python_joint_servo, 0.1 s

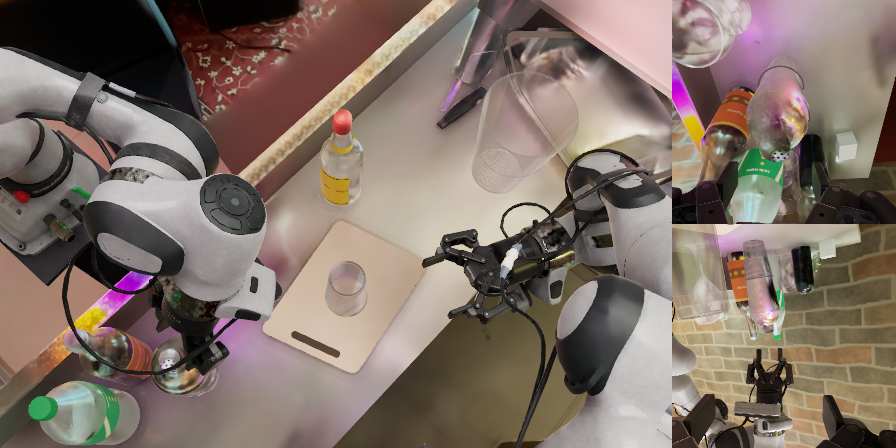R joints 1 32 10 -121 43 66 31, 249 -228 218, -87 48 9, -46 -87 16, 90. L joints -23 -15 -58 -124 -37 101 -57, -67 -4 303, -42 9 -90, -19 -98 -1, 66. Camera -26 -257 1213, 25 21 -95, 64 -77 0
right.servo_j([0.013, 0.558, 0.166, -2.105, 0.746, 1.147, 0.547])
right.gripper.move(0.090)
left.servo_j([-0.393, -0.261, -1.018, -2.156, -0.651, 1.762, -0.988])
left.gripper.move(0.066)

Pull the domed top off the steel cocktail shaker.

left.servo_j([-0.396, -0.234, -1.047, -2.210, -0.662, 1.827, -0.980])
